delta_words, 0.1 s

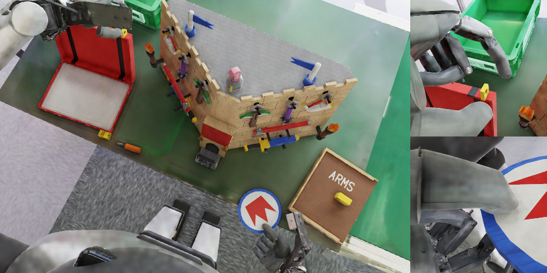R 171 970 -38, -80 -13 58, -10 99 8, 6, tips 97 107 119, 77 134 114, 44 105 59, 26 112 67, 5 111 69. L -201 682 448, 38 89 -25, -41 -7 -91, 35, tips 47 -99 137, 37 -162 131, 12 -108 69, -7 -113 76, -29 -111 74. Camera 974, 0 97 24, 100 0 0

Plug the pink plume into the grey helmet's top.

R right 9 down 1 near 2 ccw 9 close 6t500500500r500500500 L left 44 down 18 away 32 tipaway 4 ccw 4 tipleft 7 open 8t500501500i500499500l500500500
